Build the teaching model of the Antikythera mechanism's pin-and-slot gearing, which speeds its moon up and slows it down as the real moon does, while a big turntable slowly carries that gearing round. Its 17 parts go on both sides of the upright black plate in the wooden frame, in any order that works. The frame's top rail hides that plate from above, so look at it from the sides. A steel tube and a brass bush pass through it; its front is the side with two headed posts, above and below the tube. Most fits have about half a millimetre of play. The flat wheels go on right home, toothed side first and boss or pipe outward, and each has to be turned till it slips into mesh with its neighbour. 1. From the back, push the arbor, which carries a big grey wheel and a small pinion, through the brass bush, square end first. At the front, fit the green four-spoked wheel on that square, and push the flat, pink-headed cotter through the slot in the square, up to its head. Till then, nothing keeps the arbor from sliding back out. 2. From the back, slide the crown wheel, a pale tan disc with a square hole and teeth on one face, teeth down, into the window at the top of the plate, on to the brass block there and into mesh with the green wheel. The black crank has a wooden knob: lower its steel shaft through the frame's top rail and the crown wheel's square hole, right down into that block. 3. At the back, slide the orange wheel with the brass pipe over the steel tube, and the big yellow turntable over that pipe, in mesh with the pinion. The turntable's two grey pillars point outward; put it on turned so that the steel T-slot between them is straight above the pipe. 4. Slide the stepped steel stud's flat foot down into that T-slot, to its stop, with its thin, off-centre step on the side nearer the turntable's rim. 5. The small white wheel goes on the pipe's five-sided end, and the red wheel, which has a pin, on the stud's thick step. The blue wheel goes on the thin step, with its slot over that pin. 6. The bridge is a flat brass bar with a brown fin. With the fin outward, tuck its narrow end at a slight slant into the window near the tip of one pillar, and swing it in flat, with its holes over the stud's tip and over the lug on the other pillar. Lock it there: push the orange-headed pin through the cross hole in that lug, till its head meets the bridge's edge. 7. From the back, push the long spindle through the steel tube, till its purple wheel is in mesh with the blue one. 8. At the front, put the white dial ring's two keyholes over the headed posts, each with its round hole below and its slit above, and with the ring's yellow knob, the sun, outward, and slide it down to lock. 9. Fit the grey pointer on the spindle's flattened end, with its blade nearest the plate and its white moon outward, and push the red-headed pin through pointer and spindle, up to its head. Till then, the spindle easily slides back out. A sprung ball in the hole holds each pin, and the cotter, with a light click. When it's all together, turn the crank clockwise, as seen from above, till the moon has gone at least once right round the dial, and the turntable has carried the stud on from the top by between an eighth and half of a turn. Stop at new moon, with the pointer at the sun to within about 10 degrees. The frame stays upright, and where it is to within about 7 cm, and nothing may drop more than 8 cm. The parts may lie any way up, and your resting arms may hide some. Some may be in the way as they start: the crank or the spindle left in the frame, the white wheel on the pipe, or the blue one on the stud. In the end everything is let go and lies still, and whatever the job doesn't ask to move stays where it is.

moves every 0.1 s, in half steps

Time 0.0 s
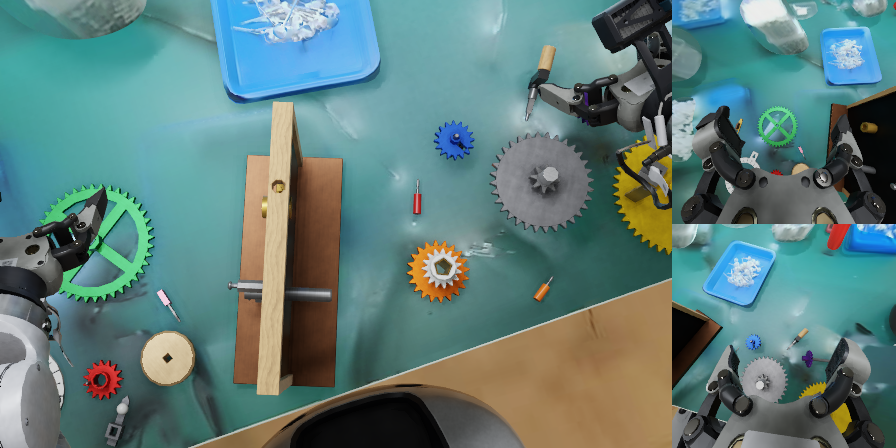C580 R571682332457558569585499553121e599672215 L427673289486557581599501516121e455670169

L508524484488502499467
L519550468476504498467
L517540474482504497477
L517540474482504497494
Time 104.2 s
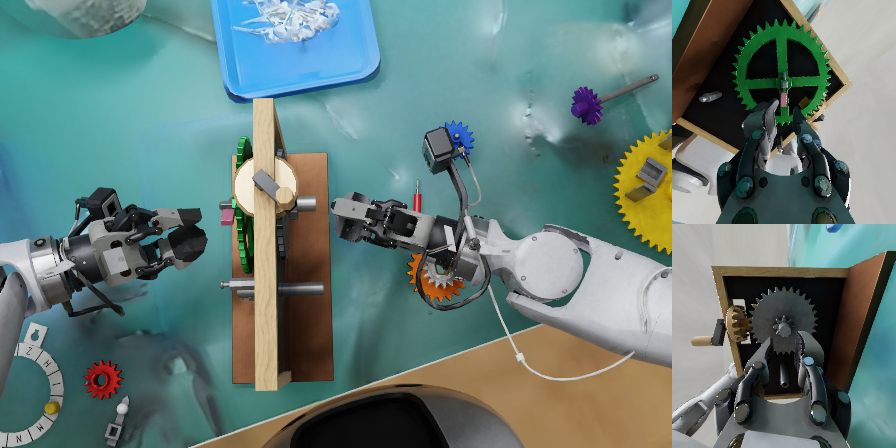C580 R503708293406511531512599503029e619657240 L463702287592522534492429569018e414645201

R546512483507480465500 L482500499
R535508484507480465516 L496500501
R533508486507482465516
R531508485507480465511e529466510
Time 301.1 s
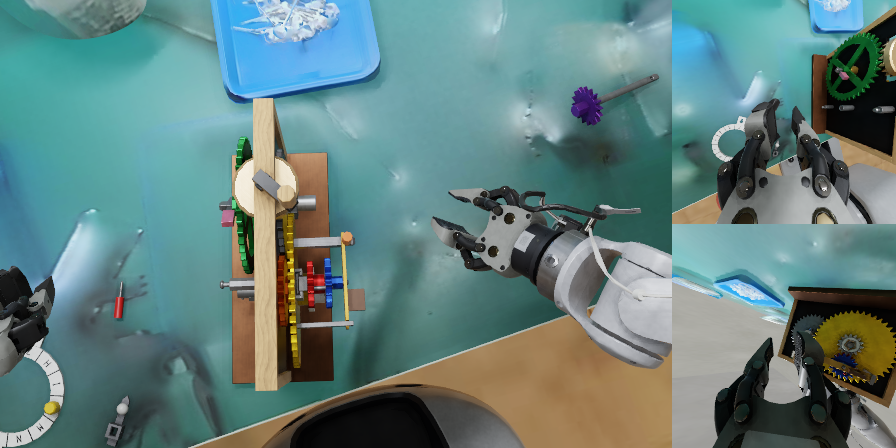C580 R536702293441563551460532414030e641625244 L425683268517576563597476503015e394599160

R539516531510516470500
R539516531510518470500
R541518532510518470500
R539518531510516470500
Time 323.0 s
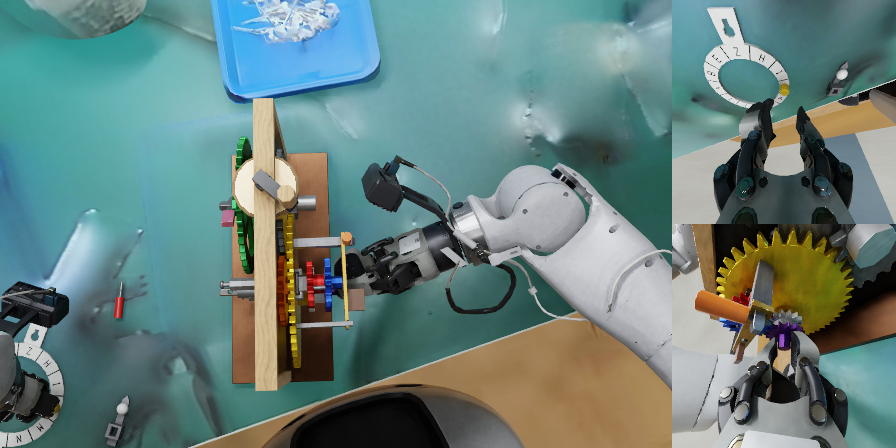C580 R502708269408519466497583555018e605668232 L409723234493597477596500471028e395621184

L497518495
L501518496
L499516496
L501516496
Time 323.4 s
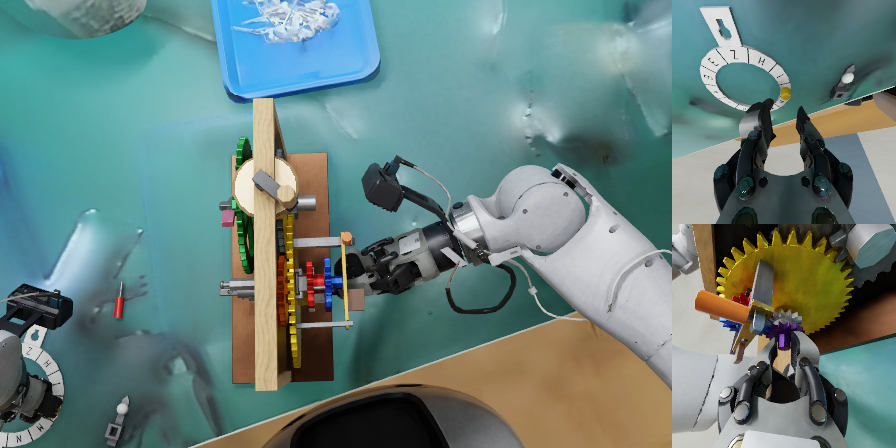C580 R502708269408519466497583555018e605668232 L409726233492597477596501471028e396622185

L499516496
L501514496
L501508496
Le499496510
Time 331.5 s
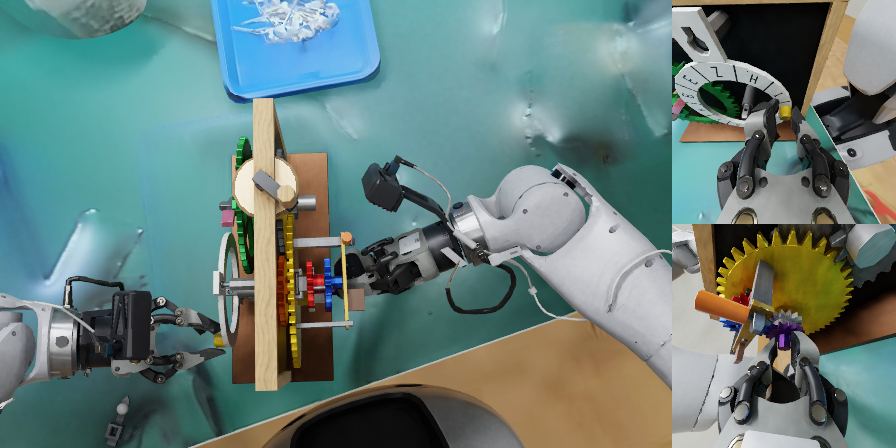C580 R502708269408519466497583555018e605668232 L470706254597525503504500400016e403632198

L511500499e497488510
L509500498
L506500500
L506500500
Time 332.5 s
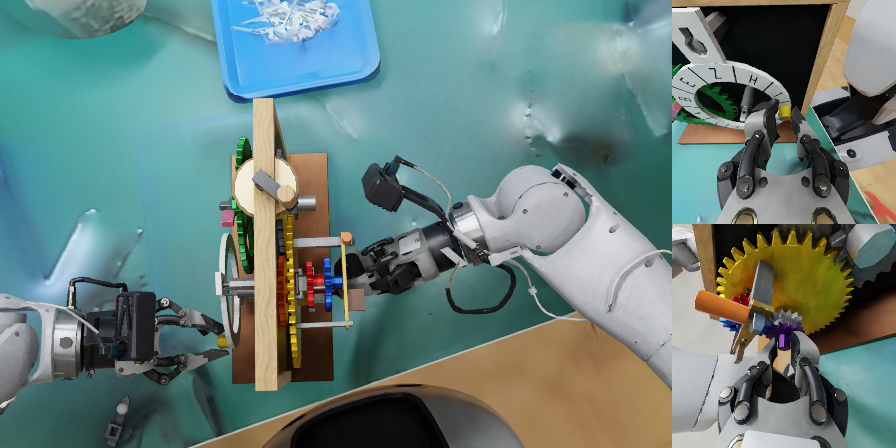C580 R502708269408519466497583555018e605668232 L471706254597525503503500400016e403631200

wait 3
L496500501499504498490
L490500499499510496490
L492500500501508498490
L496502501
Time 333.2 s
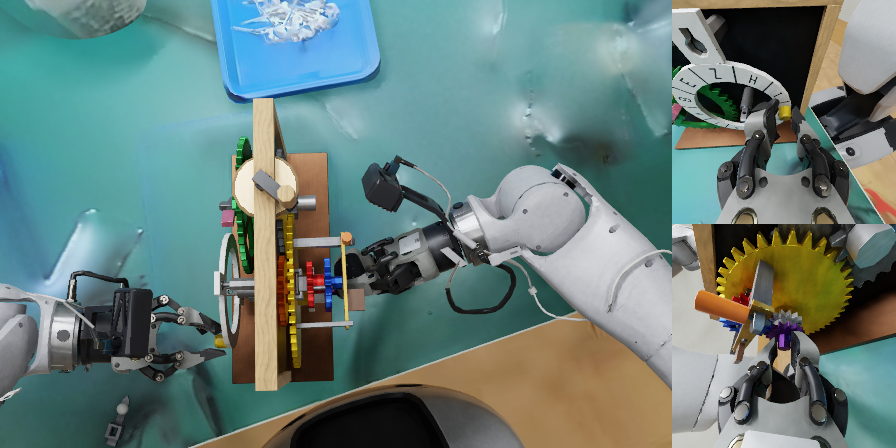C580 R502708269408519466497583555018e605668232 L471706254597523498498500400016e405632203

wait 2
L500502500
Le499490510
Le499488512
L498500501
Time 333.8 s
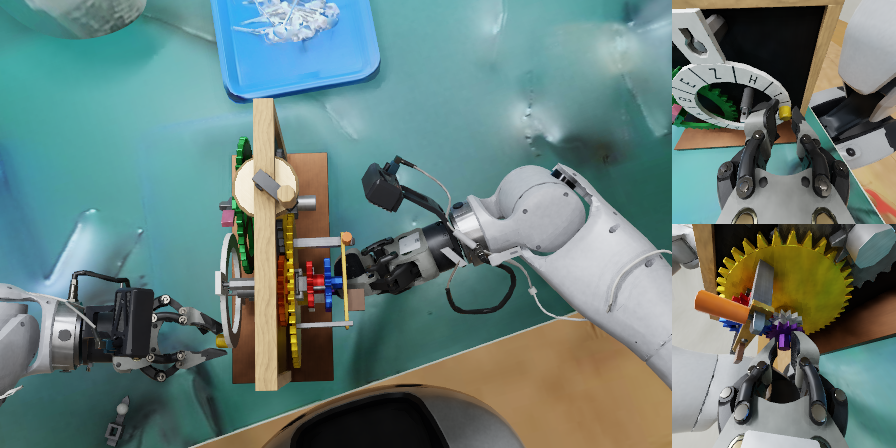C580 R502708269408519466497583555018e605668232 L471706254597523498498500400016e405631204

hold
L498498501
L500500500
hold
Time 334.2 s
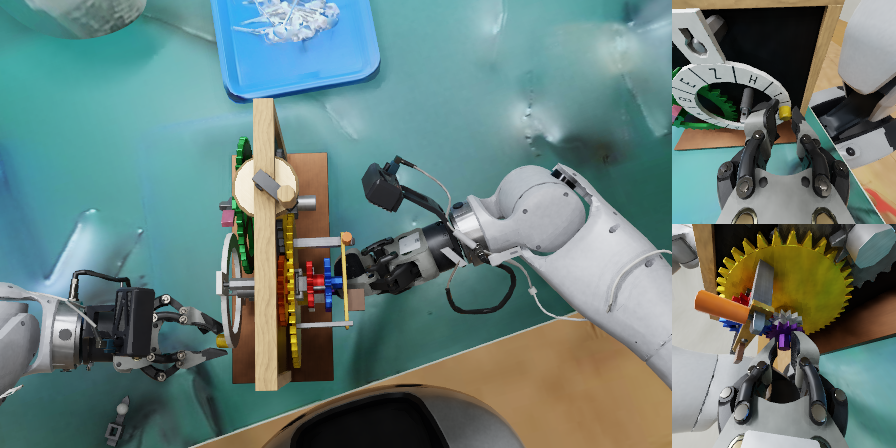C580 R502708269408519466497583555018e605668232 L471706254597524498498500400016e405630205

L498502499
L499502498
hold
Le498492508
L498500499e498490508
hold
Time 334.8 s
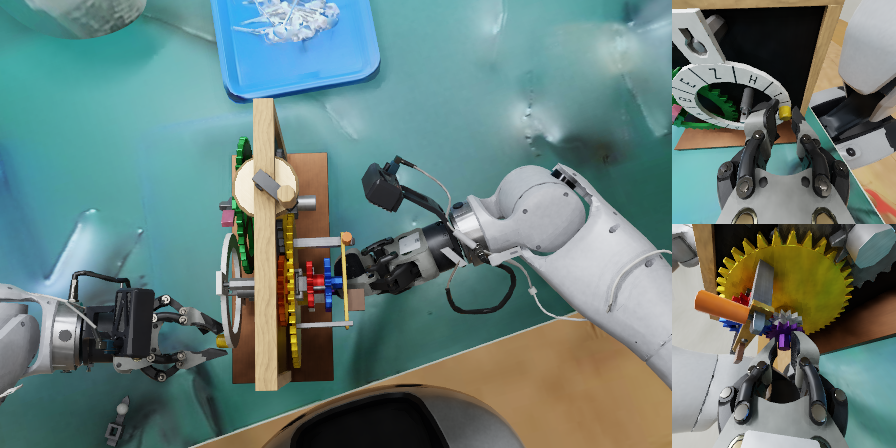C580 R502708269408519466497583555018e605668232 L471706254597523498499500400016e405629205

L500500500
hold
L502500501
L504502499
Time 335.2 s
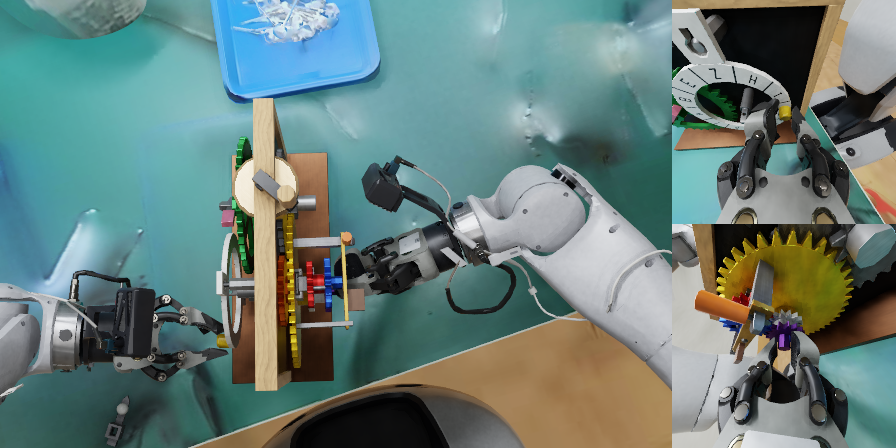C580 R502708269408519466497583555018e605668232 L471706254597524498498500400016e405629206

hold
hold
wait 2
L504500499
L508500500
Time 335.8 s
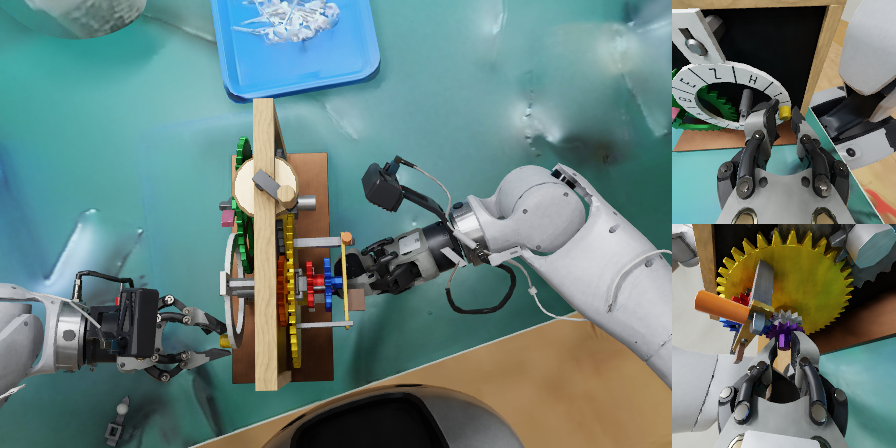C580 R502708269408519466497583555018e605668232 L472706254597524498498500400016e405629206

L504500499
L502500501
L500500500
hold
L501502498
L499504498
L499506496
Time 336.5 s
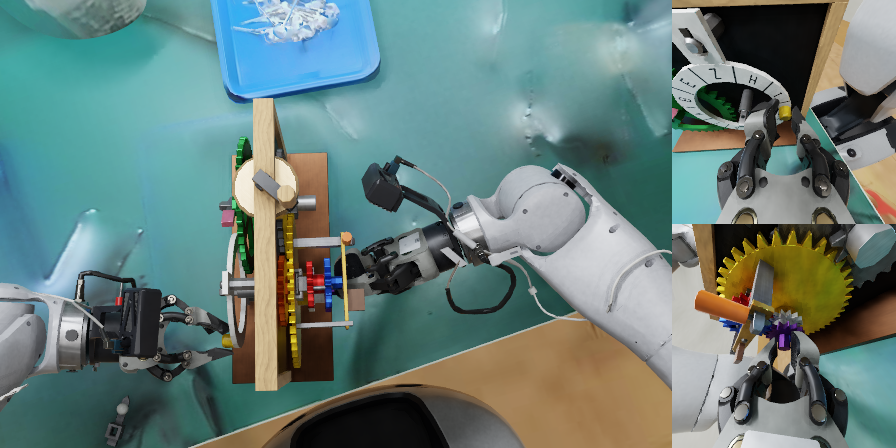C580 R502708269408519466497583555018e605668232 L473706254597524499499500400016e405630206

L497506495
L497504495498500499490
L497502495
L499504498
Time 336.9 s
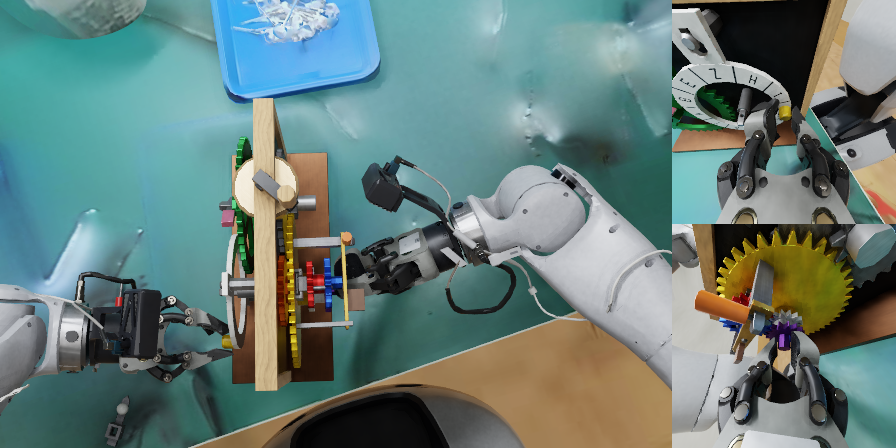C580 R502708269408519466497583555018e605668232 L472707254597523499499500400016e405630206

L498504499
L498504499
L498504499
L499504498
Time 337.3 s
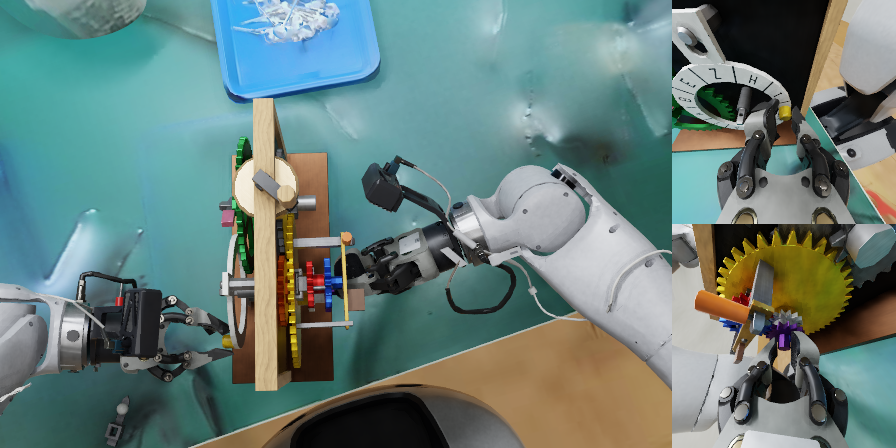C580 R502708269408519466497583555018e605668232 L472707254597523498499499400016e406631206

L497504495
L499504496
L499504498
L499502498e502494509
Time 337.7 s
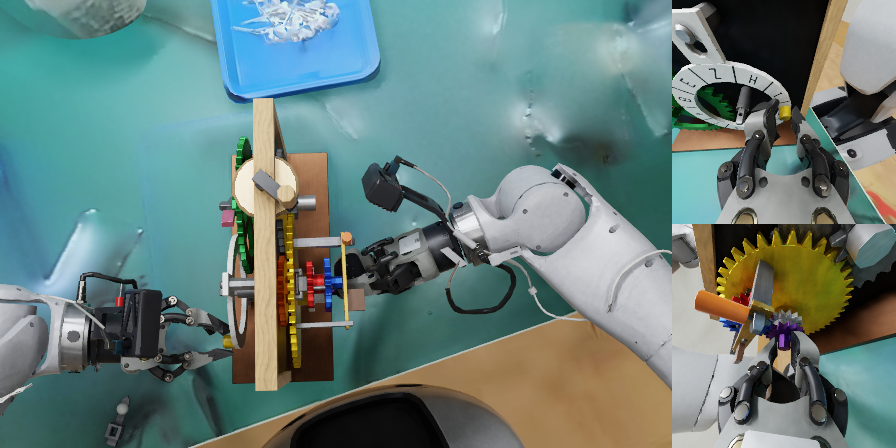C580 R502708269408519466497583555018e605668232 L472708254597523499499499400016e406631206

L499502498e502494509
L497502497
L497502497
L499502498
L499502498
L499502498
L499502498
L499502498
L499502498
L499502498
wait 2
L498502499500500500514
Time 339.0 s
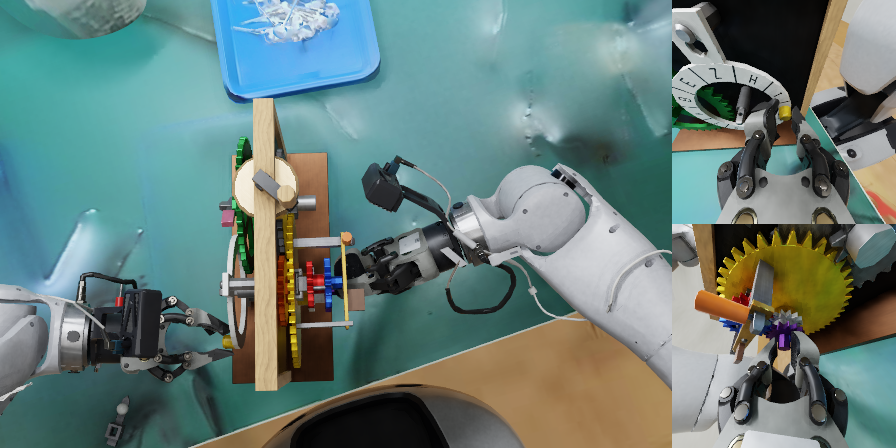C580 R502708269408519466497583555018e605668232 L472708254597523499499499400016e406630207

L500502500500500500510
L500500500500500500508
L501496502
L477494502
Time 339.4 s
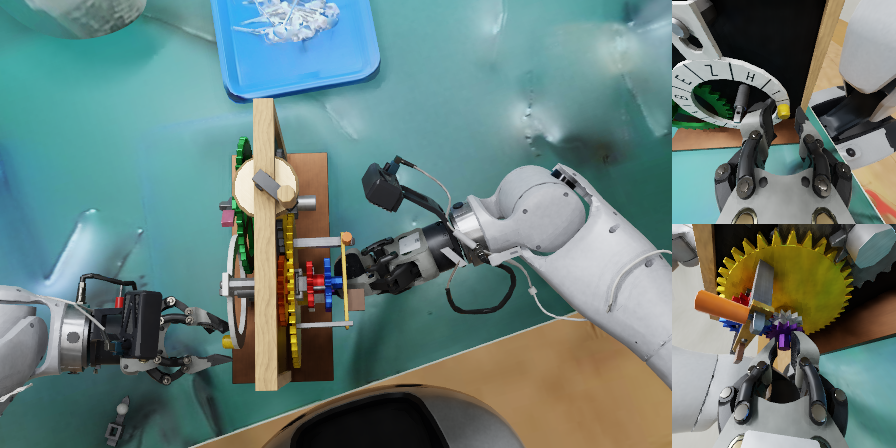C580 R502708269408519466497583555018e605668232 L472708253597523498498499400025e405630207

L451492504
L433498497496486507500
L429502488493476513500
L444504477490470514500
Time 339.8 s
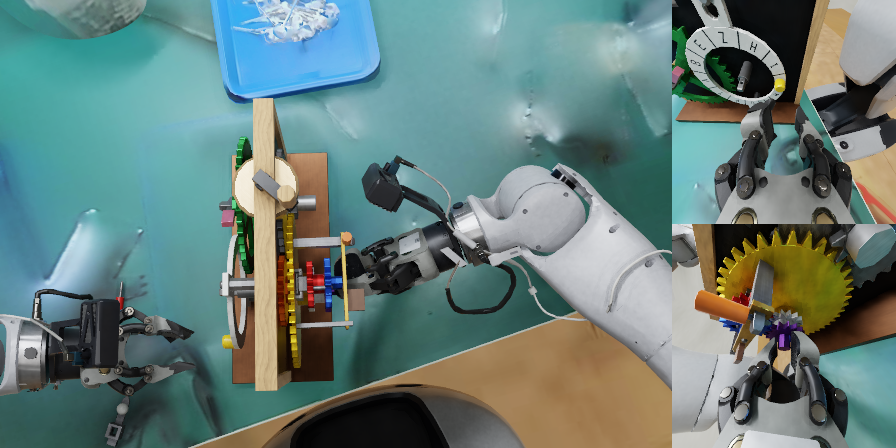C580 R502708269408519466497583555018e605668232 L459709251595530507509495401025e401626200

L460506477488468515500
L472506474488468515506
L474506474488468515506
L474506474488468513505
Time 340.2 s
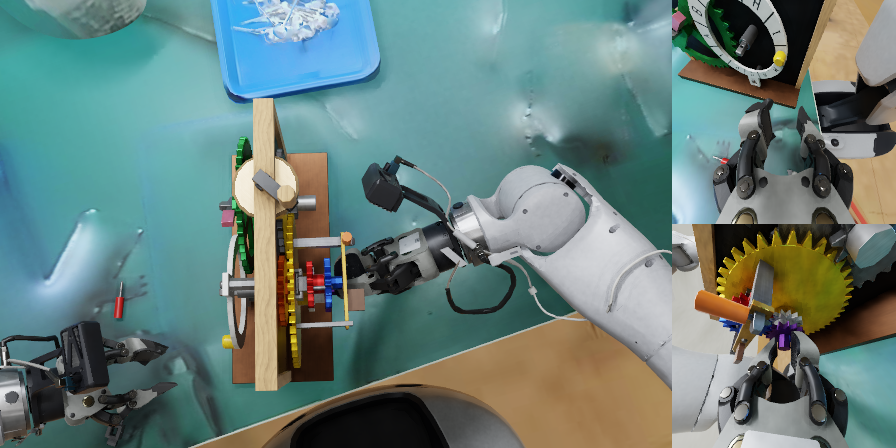C580 R502708269408519466497583555018e605668232 L453712245587543524532488406030e395619186

L474506474490468516500
L472508474490468516500
L474506473488468515500
L472508472488468515500
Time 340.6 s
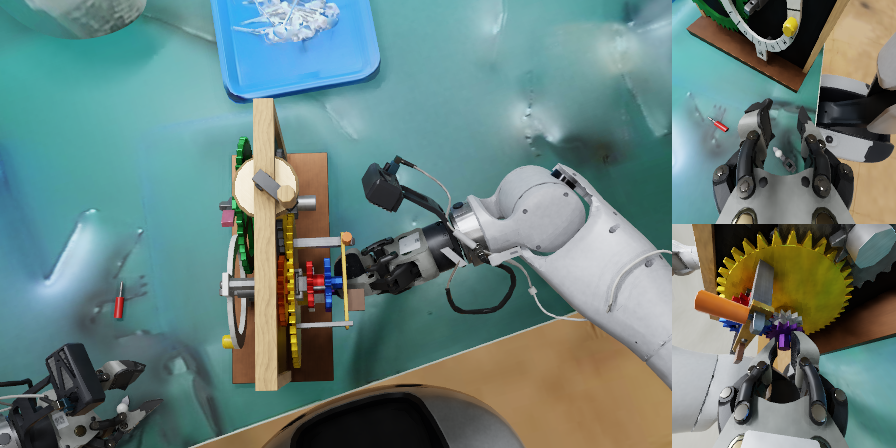C580 R502708269408519466497583555018e605668232 L447715240574556538554486417031e393612175

L475508471488468515500
L475510471488468515500
L475510471488468515500
L475510471488468515500
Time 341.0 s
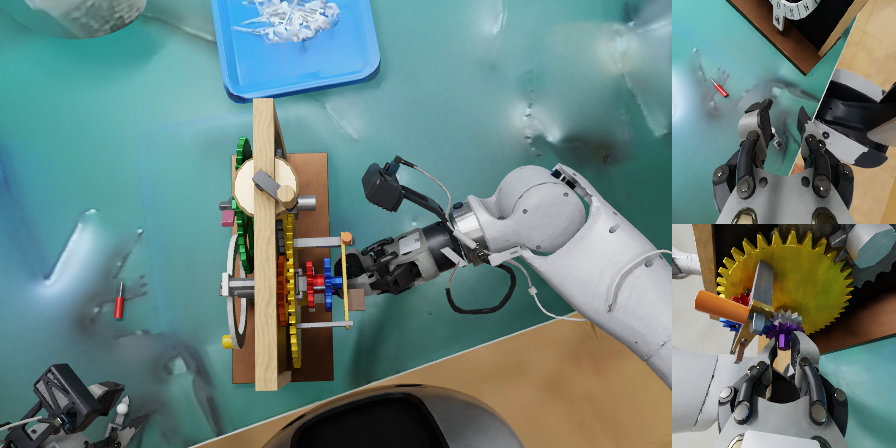C580 R502708269408519466497583555018e605668232 L441718234556568548573488432031e393606166

L475510471488468515500
L475510471488470515500
L475510469488470515500
L475510471488468515500
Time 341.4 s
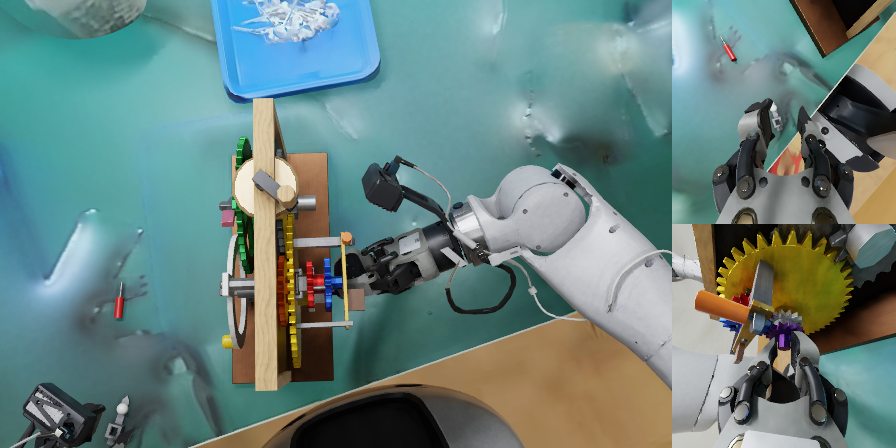C580 R502708269408519466497583555018e605668232 L435720228535578551587493451031e394603160

L475512469486468515500
L476516473488470515500
L481516478490474514500
L488514482492480508500
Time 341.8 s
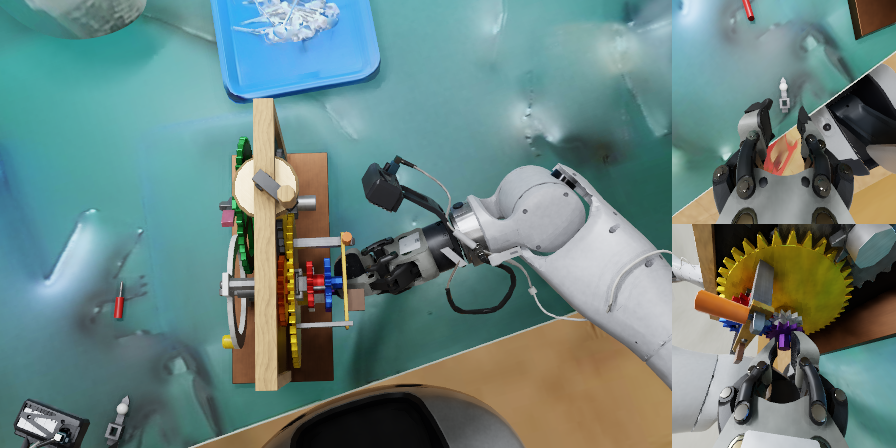C580 R502708269408519466497583555018e605668232 L429724223516585550595500470031e394602159

L500514494495490503500
L502516501
L501514504
L499514504
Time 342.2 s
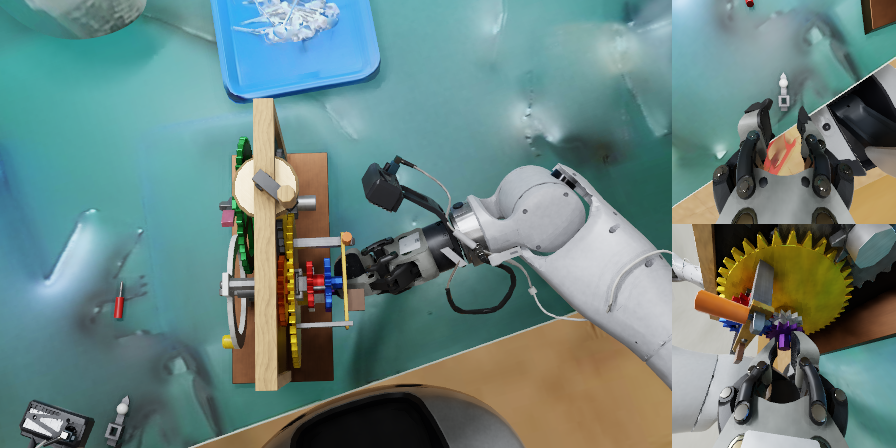C580 R502708269408519466497583555018e605668232 L430727222514586549596500473031e394604161

L498514506499496502500
L499514504
L501510504
L499506504
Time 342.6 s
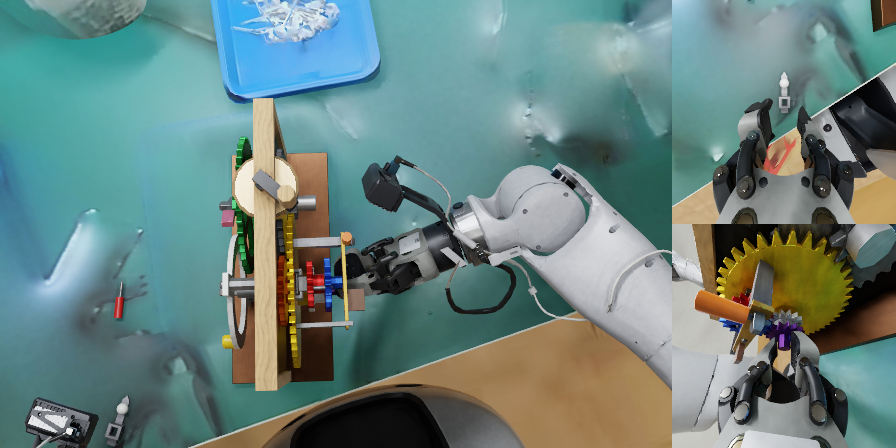C580 R502708269408519466497583555018e605668232 L429729222513587548597500474031e394606163

L499500504
hold
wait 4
L498512506
L500522508
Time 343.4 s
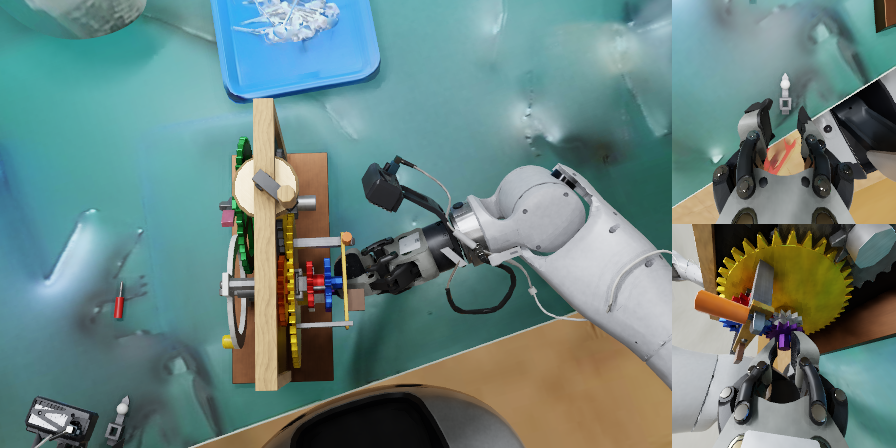C580 R502708269408519466497583555018e605668232 L429731223512586549597501474031e394607164

L502526507
L503516505
L501514502
L501514502
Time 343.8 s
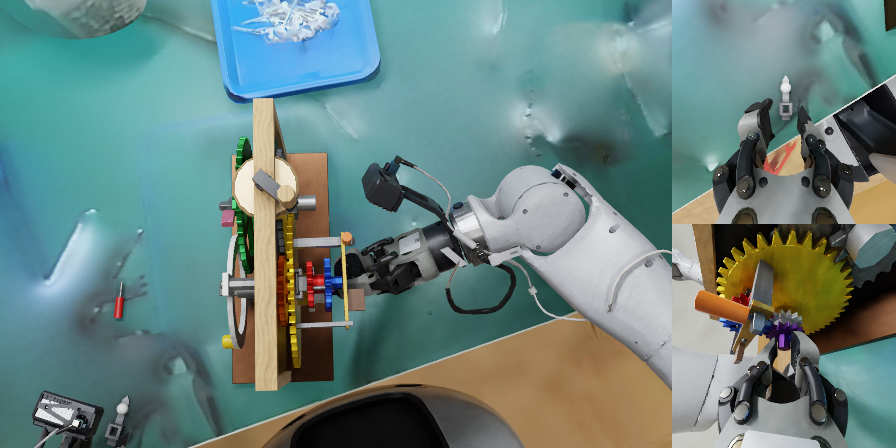C580 R502708269408519466497583555018e605668232 L429734224512586549597501474031e393610167

L503516503
L503516503
L503514503
L502510501
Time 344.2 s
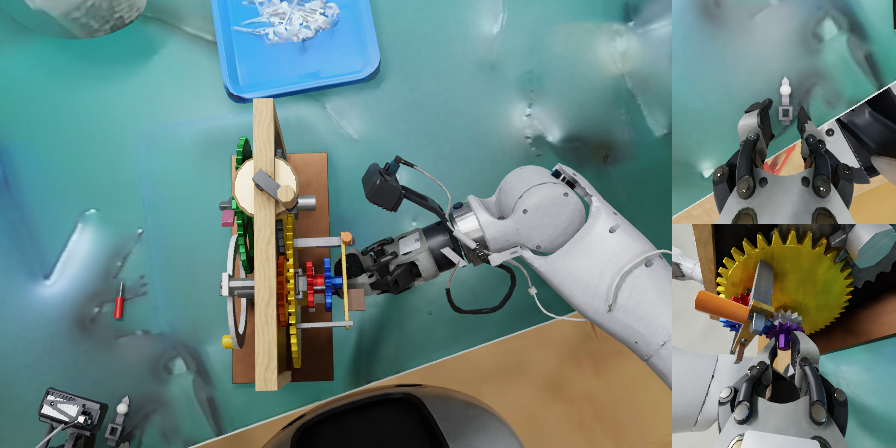C580 R502708269408519466497583555018e605668232 L430736225512586549597501474031e393612168

L502508501
L500506500500502500469
L500504500500502500469
L500502500500500500480
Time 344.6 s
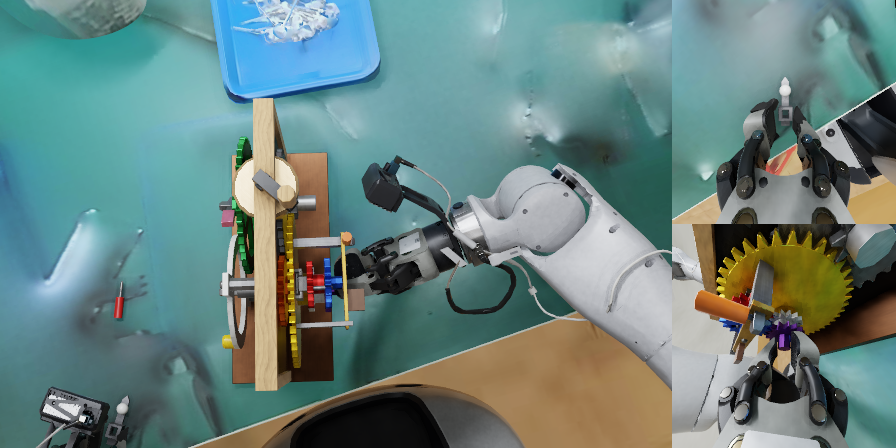C580 R502708269408519466497583555018e605668232 L430737225513586549597501474018e394612169

L500502500500500500483
L500502500500500500482
L501502498500500500482
L502502499
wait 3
L502476499
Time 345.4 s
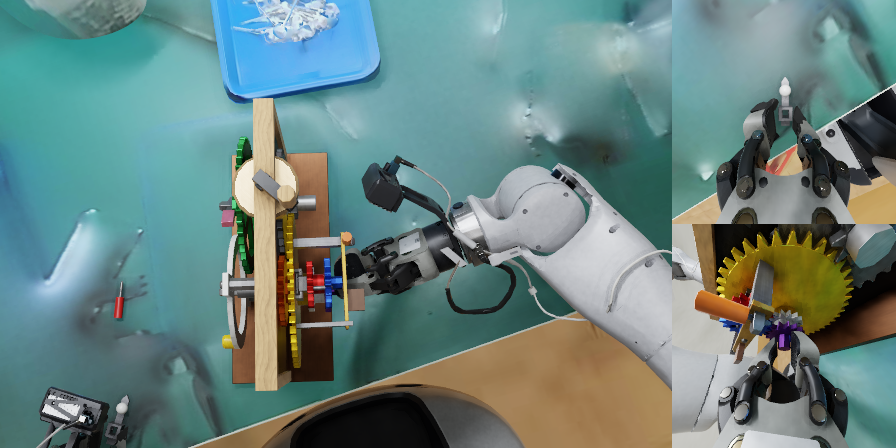C580 R502708269408519466497583555018e605668232 L430736225513586549597501474018e394612168

L502450501
L509438519500500484490
L518440536500498469490
L514454547501496465490
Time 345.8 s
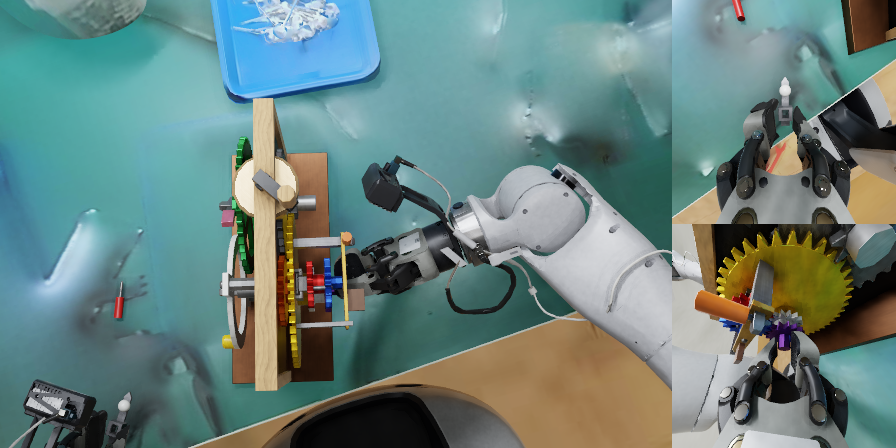C580 R502708269408519466497583555018e605668232 L434726228526584547595485474018e393606164

L516468548501496463490
L515476545501496465490
L519478546501498465490
L521478547501498463490
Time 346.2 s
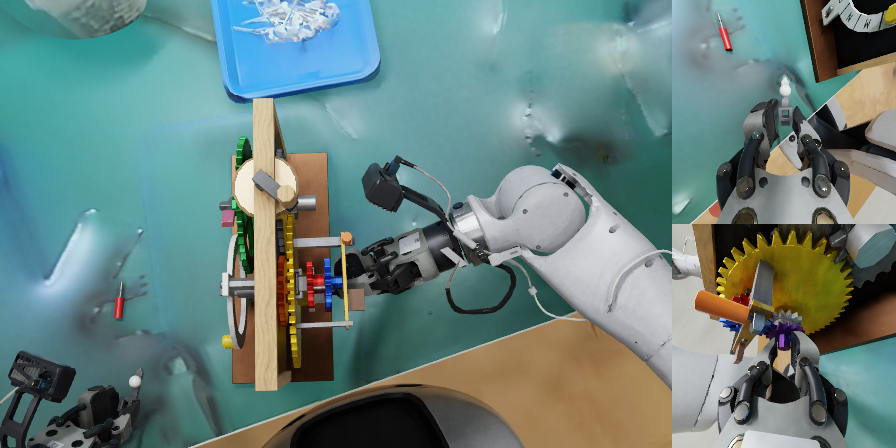C580 R502708269408519466497583555018e605668232 L439721235547574548588459477018e393607167

L519478546501496463490
L519478546501496463490
L521478545501498463490
L521480545501498463490
